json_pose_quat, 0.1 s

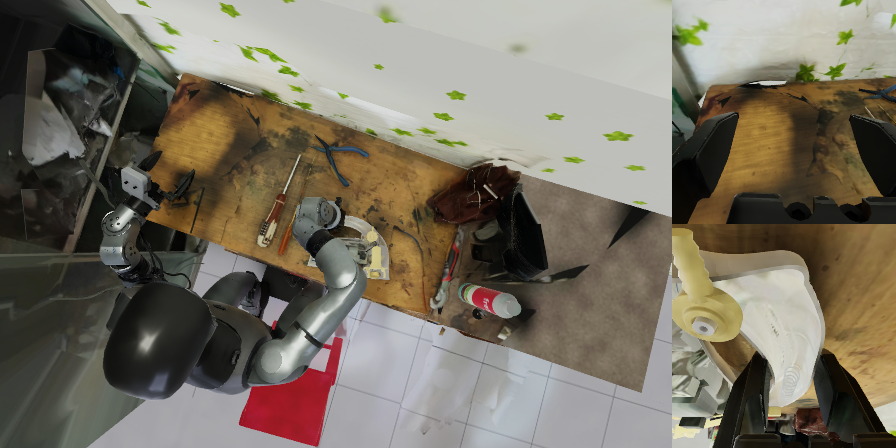R 302 -159 29, 6 -34 -94, 98 21 -2, 27. L 291 229 166, 94 -20 -28, -20 -98 3, 82. Camera 229 -167 940, 7 2 -100, 32 -95 0
{"right": {"position": [0.302, -0.159, 0.029], "rotation": [0.131, 0.619, 0.766, -0.118], "gripper": 0.027}, "left": {"position": [0.291, 0.229, 0.166], "rotation": [0.074, 0.798, -0.071, 0.594], "gripper": 0.082}}

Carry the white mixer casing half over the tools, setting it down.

{"right": {"position": [0.292, -0.147, 0.031], "rotation": [0.137, 0.553, 0.815, -0.104], "gripper": 0.000}, "left": {"rotation": [0.073, 0.797, -0.071, 0.595]}}
